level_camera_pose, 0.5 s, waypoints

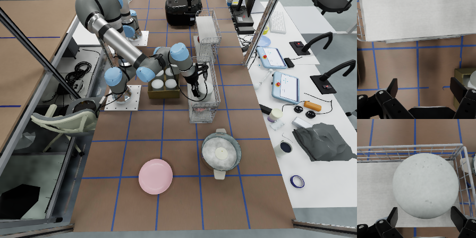R 114 757 622, 37 93 1, 2 1 -100, 87. L 80 656 1368, 4 100 0, -2 0 -100, 87. Camera 1008, -1 87 49, 100 1 0
R529689406537593501502501400087 L520664592504600500498500400087

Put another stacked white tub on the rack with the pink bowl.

R524672406537593501502501400088
